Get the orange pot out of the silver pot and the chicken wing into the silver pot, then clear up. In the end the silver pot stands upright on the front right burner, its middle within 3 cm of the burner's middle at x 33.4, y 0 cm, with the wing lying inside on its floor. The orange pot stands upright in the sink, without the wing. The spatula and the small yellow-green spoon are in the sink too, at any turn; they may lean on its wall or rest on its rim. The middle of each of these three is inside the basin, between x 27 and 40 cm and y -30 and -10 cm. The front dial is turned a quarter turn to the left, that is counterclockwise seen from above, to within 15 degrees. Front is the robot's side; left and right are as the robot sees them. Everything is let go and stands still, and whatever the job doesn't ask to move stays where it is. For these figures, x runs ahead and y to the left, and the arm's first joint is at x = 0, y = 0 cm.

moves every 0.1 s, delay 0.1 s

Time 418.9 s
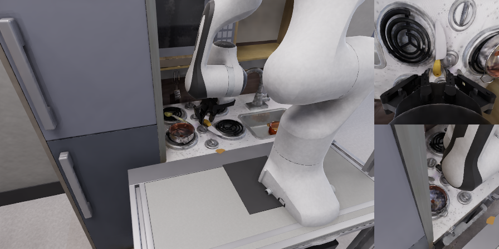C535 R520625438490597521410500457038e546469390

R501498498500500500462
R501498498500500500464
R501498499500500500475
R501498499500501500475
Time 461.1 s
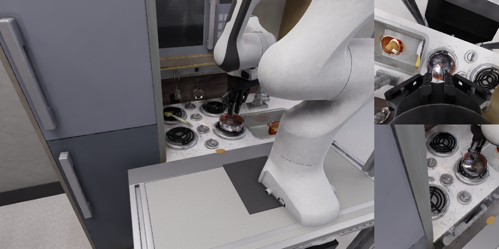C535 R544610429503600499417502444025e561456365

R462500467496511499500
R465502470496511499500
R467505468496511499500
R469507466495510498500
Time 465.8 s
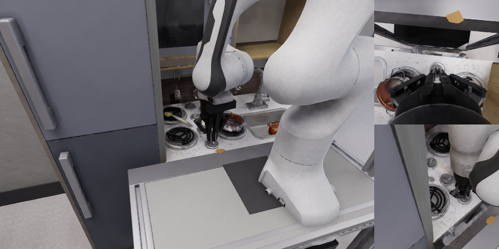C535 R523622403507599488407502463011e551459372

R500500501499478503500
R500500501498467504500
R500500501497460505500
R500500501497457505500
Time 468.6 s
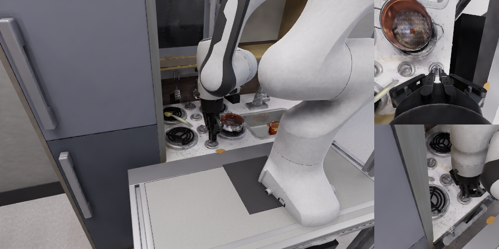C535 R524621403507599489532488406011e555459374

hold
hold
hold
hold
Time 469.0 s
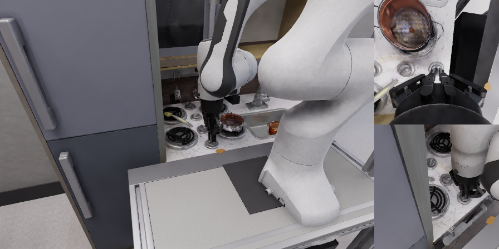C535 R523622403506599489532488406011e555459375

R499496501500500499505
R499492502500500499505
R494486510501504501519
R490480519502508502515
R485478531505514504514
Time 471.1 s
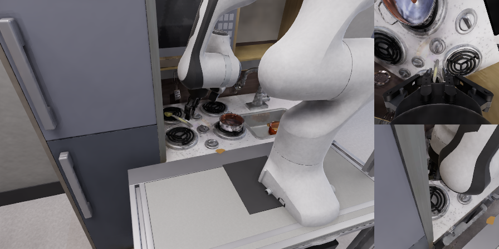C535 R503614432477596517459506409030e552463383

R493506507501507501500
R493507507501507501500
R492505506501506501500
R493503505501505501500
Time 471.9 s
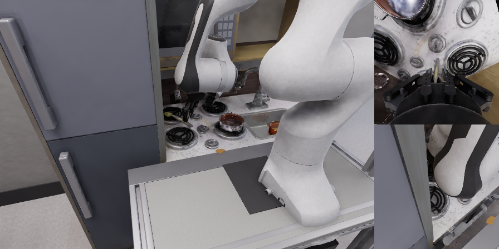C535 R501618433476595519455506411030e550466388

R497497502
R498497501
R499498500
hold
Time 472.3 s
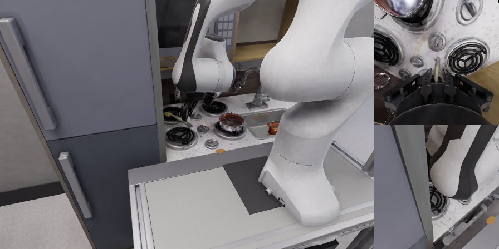C535 R500617434476595520452507412030e549466387

R501498501
R501498500
R501498500
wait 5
R499504501499503501500
R498508501498505501500
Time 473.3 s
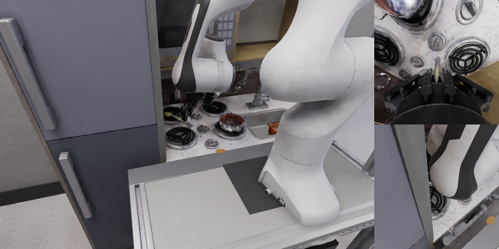C535 R500617434477595520452507413030e548467387

R497510502498506501500
R495513502499504501500
R494516502
R494518502
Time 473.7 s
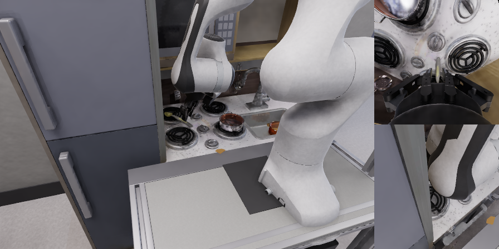C535 R500618434477595521448506415030e548467387

R495518502
R495519503
R495519503
R495517503
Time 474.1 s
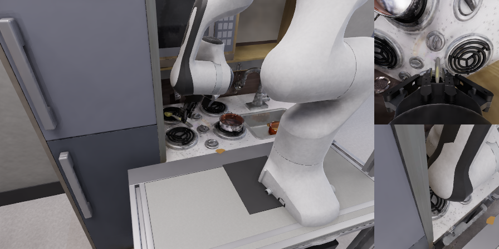C535 R499620435477595521447506415030e547468389

R496515502
R496513502
R497511502
R497510501
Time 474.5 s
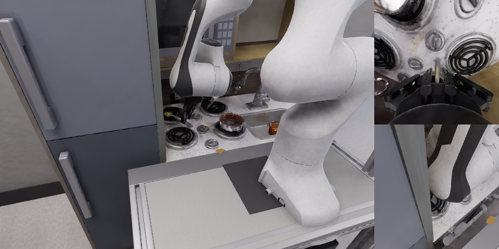C535 R499621435477595521447506415030e546470391

R497510501
R498510501
R498508501
R499505501
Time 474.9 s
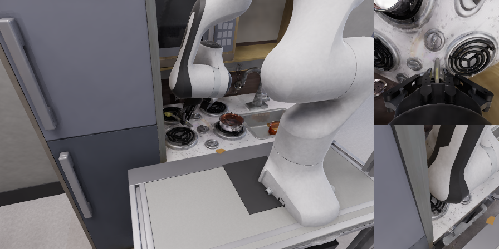C535 R498623435477595520447505416030e546471393

hold
R500498501
R501497501
R501497500
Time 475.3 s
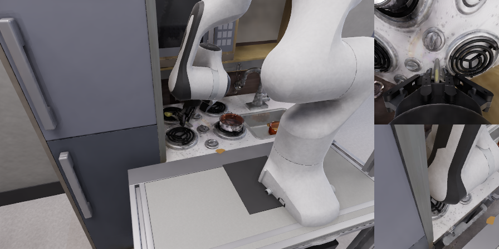C535 R498624435476595520447505416030e545473394

R502497500
R502497500
R502497500
R502497499
R501497499
R501497499
R501497499500500500470
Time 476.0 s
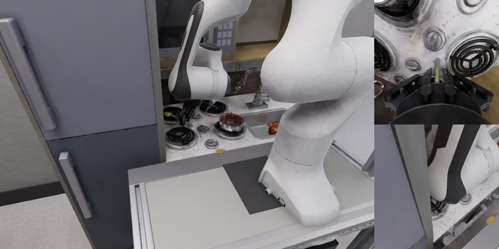C535 R498624435476595520447505415030e545472394

R501497499500500500470
R501497499500500500471
R502498498499500500484
R502499498499500500484
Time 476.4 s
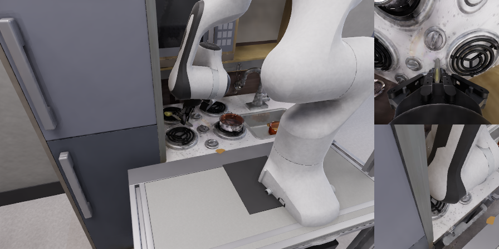C535 R498624436476595521447505415017e545472394

R502500497499500500484
R502500497
R501500497
hold
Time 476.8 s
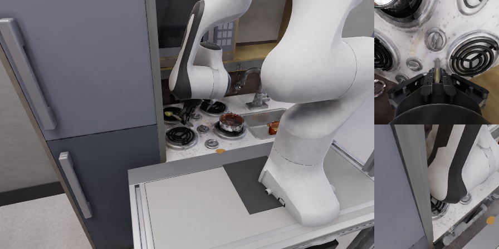C535 R499624436477595521447505415017e545472394

R499499499
R499496499
R500493498
R502486497
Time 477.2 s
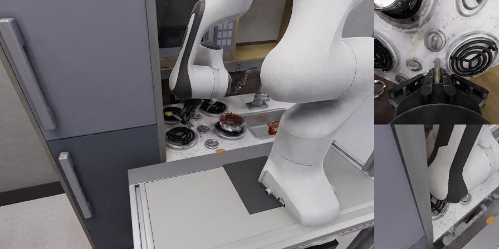C535 R499623435476595520447505415017e546471393

R505479495
R506474494
R508470493
R507473493
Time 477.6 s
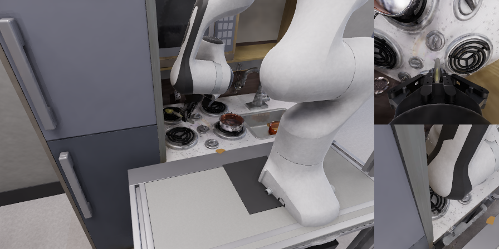C535 R500618434476595520448505415017e548468389

R506477494
R503486495
R501493497
R498498498
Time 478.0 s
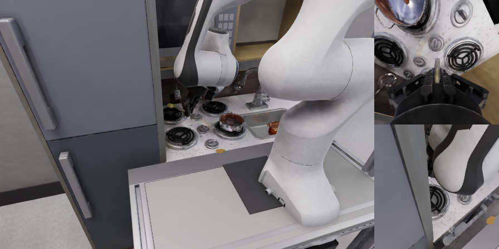C535 R502612433477595520448505415017e552463381

R496500499
R496500500
R495500500
R496500500
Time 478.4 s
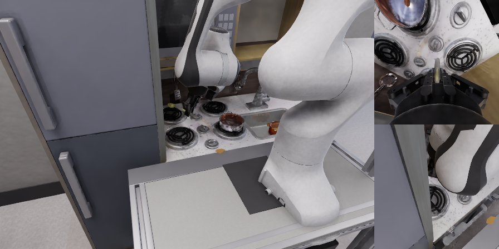C535 R502612433477595520447505415017e552462380

R498501500
hold
hold
hold
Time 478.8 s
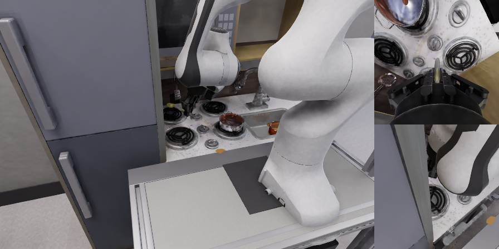C535 R501611432476595520447505415017e552462380

hold
R508500503500500499490
R515499504500500498490
R529497507501500495490
R541495510501500493490
R549492511502499492490
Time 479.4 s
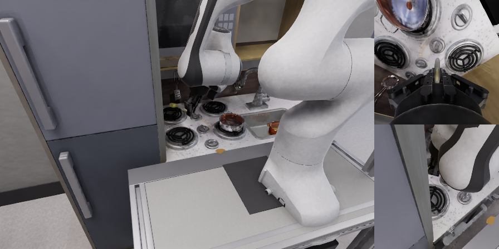C535 R506612434478596520446505416017e553462380

R539490508502498493490
R538489505502497493490
R540489504502497493490
R544490504502497493490
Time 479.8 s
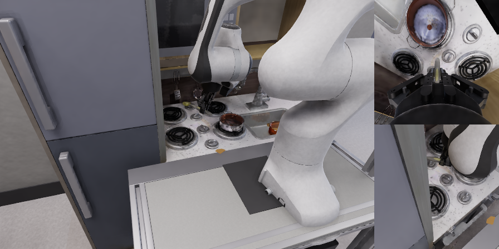C535 R519611437485597520445509417017e555460377

R535491502502497494490
R537492501501498495490
R538493500500499495490
R543493500500499495490
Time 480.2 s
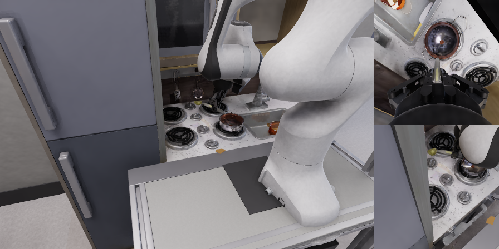C535 R531610439490597521445512417017e557458373

R536494500500499496490
R536494498500499497490
R537495497500500497490
R542495496500500497490
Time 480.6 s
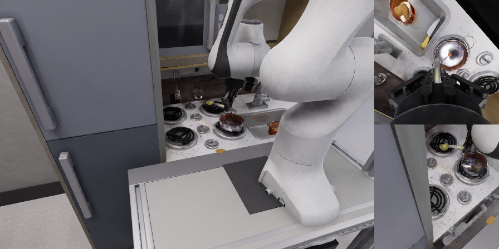C535 R542610439494598520444514419017e559458372

R537495497
R540496497500500498490
R542496497499501498490
R546497497499501498490
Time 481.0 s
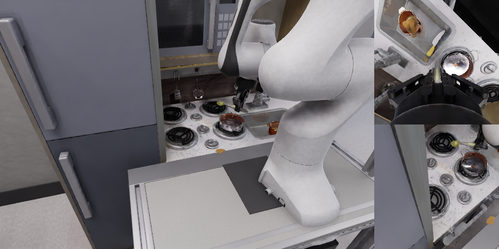C535 R554610439497598520441514420017e562457371

R536496497
R536499496499500498490
R536503495499501499490
R540506494499502499490
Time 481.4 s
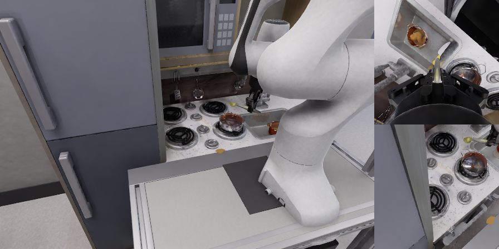C535 R567611438499598518439514422017e566457371

R538517493
R535529492499501500490
R526533494
R516543495500499502490
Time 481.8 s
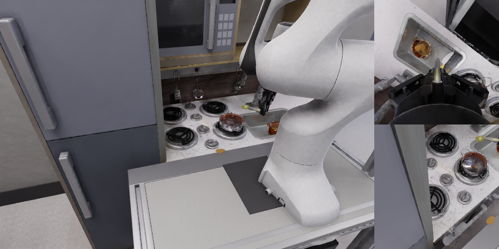C535 R579613435501599517436513424017e571458373

R508547497
R504544500501498503490
R503542503501498502490
R503537505501498502490
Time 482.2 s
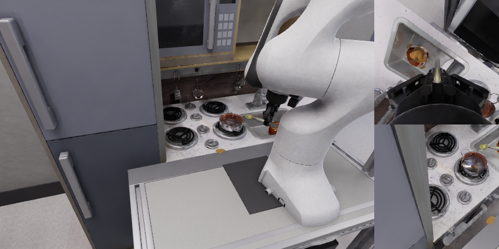C535 R582623431499599515435511425017e578464384

R503532507502498501490e529532537
R504528507502498501490e526529531
R504525506
R504520506
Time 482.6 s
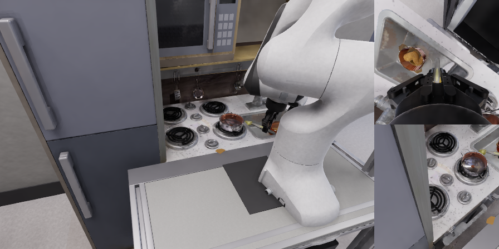C535 R582631431497599515435510424017e584470392

R504517506
R503516507
R503516507
R503515506
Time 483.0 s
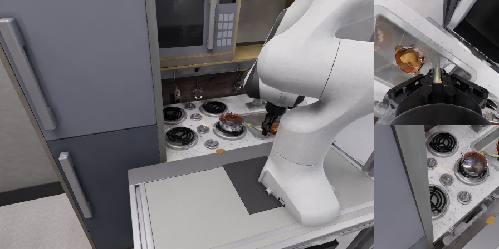C535 R582634431496599516435509425017e587473395

R504516505
R504517504
R504515503
R504513503
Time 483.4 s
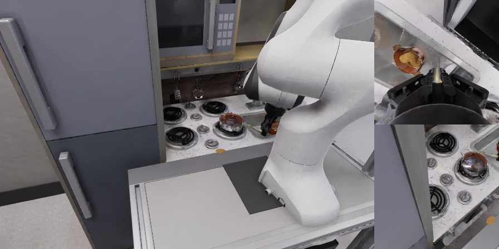C535 R582635431496599516435510425017e588475397

R504512503501498498514
R504511502501498498512
R504510502501498498512
R504510503501498498505
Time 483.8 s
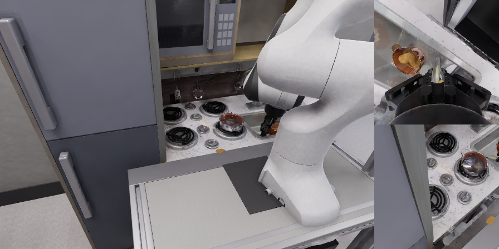C535 R582636431496599516435510425026e589476398

R504508503
R503506503
R501503503
R500500502
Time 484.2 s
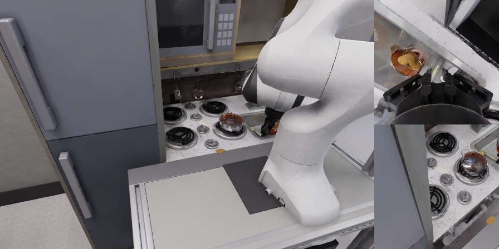C535 R583639432497599517436511424029e590479400

R499498502
R499497501
R499497500
R500497499
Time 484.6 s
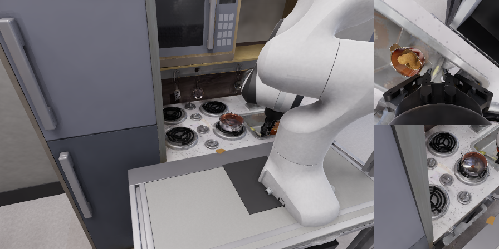C535 R583639432497598517436511424029e590480401

R500497499
R501497499
R501497499
R501497499
R501497499
R501497499
R501497499
R501497499
R500498499
R500498498
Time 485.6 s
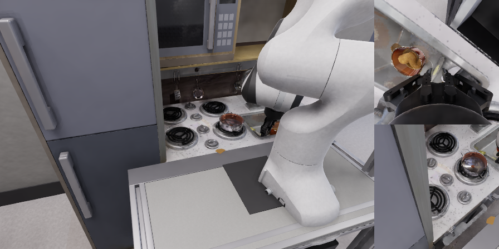C535 R583639433497598517436512424029e590479401

R500499497
R499499497
R499500498
R500500499
